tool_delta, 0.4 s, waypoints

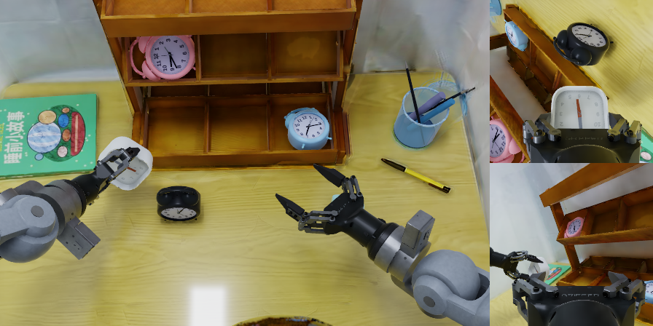R 86 953 454, -73 14 67, 67 30 68, 101. L -224 1036 524, 35 65 68, -65 69 -33, 87. Camera 1167, 0 89 45, 100 0 0

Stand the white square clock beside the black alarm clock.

R500500500500500500501 L517530498489478549459
